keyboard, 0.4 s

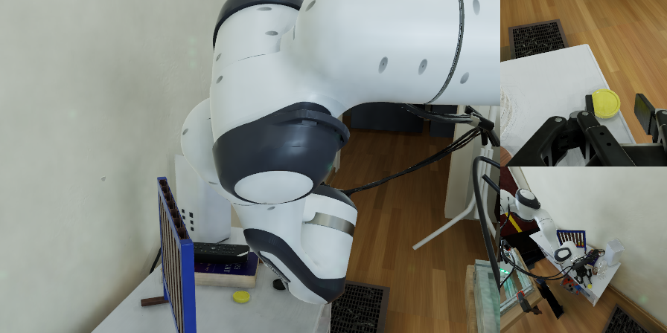R 174 501 973, 46 59 66, 82 -1 -57, 45. Camera 524, 0 30 95, 100 0 0

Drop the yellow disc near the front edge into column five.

> a1 r1 w1 x1
